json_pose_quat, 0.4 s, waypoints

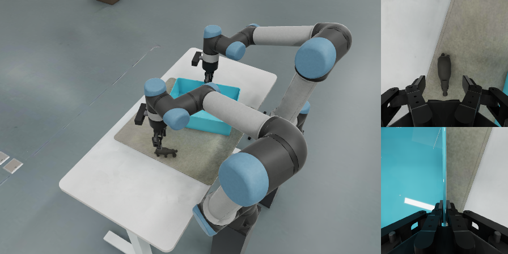R 412 -163 80, -4 8 -100, 33 -94 -9, 4. L 384 249 104, 0 0 -100, 40 -92 0, 62. Camera -148 824 1073, 37 -55 -75, -83 -56 0
{"right": {"position": [0.412, -0.163, 0.080], "rotation": [0.044, -0.985, -0.167, 0.011], "gripper": 0.004}, "left": {"position": [0.384, 0.249, 0.104], "rotation": [0.002, 0.979, 0.204, -0.001], "gripper": 0.062}}

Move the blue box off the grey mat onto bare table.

{"right": {"rotation": [0.045, -0.985, -0.167, 0.011], "gripper": 0.000}, "left": {"position": [0.384, 0.248, 0.070], "rotation": [0.002, 0.978, 0.209, -0.001], "gripper": 0.056}}
